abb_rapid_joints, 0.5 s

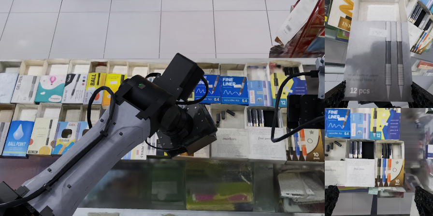R joints -6 77 72 -59 -2 -5, 316 -258 206, 44 -1 -90, -2 -100 0, 94. L joints -35 91 81 -61 18 -62, 260 -14 191, 8 -43 -90, 38 -82 42, 67. Camera -16 19 846, 47 6 -88, 3 -100 -5
T_ROB_R: MoveAbsJ [-6.4,76.9,71.9,-58.8,-2.1,-5.0], vmax, fine, tool0;
T_ROB_R: g_MoveTo 93.8;
T_ROB_L: MoveAbsJ [-35.1,91.0,81.4,-61.2,18.0,-61.6], vmax, fine, tool0;
T_ROB_L: g_MoveTo 66.7;

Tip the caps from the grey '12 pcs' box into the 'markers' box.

T_ROB_L: MoveAbsJ [-29.8,74.6,62.4,-53.2,3.8,-46.4], vmax, fine, tool0;
T_ROB_L: g_MoveTo 60.5;
